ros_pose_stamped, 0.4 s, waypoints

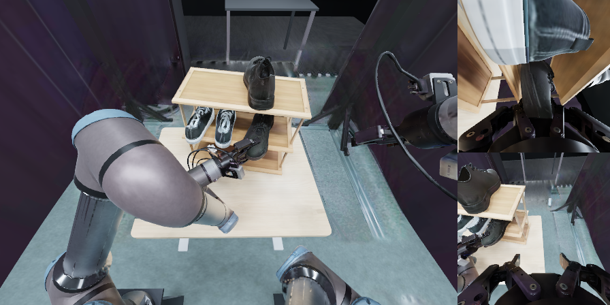R 370 -357 405, 47 2 -88, 0 -100 -2, 87. L 502 -102 239, 51 -86 9, -12 4 99, 61. Camera 81 10 746, 61 -1 -79, -1 -100 1
right_pose: {position: {x: 0.3702, y: -0.3572, z: 0.4054}, orientation: {x: -0.970, y: 0.002, z: -0.244, w: 0.012}}
right_gripper: {position: 0.0874}
left_pose: {position: {x: 0.5025, y: -0.1024, z: 0.2392}, orientation: {x: 0.657, y: 0.151, z: 0.225, w: 0.703}}
left_gripper: {position: 0.0608}

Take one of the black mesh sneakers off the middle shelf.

right_pose: {position: {x: 0.3702, y: -0.3573, z: 0.4056}, orientation: {x: -0.970, y: 0.003, z: -0.244, w: 0.012}}
right_gripper: {position: 0.0876}
left_pose: {position: {x: 0.3710, y: -0.0403, z: 0.2649}, orientation: {x: 0.707, y: 0.014, z: 0.189, w: 0.682}}
left_gripper: {position: 0.0213}
